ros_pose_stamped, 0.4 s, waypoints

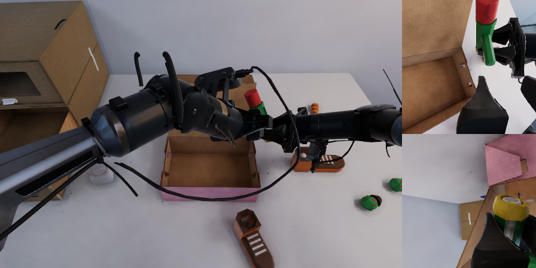R 405 -131 127, 40 75 -53, -87 50 5, 31. L 329 -58 215, 41 -56 -72, -35 -83 44, 47. Camera 10 31 575, 65 1 -76, -1 -100 -1
right_pose: {position: {x: 0.4050, y: -0.1309, z: 0.1272}, orientation: {x: -0.428, y: 0.762, z: 0.263, w: 0.409}}
right_gripper: {position: 0.0310}
left_pose: {position: {x: 0.3287, y: -0.0579, z: 0.2150}, orientation: {x: 0.921, y: -0.116, z: 0.255, w: 0.271}}
left_gripper: {position: 0.0474}

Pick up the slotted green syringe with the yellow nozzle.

right_pose: {position: {x: 0.4056, y: -0.1319, z: 0.1501}, orientation: {x: -0.433, y: 0.749, z: 0.254, w: 0.431}}
right_gripper: {position: 0.0172}
left_pose: {position: {x: 0.3489, y: -0.0575, z: 0.2303}, orientation: {x: 0.914, y: -0.067, z: 0.280, w: 0.287}}
left_gripper: {position: 0.0471}
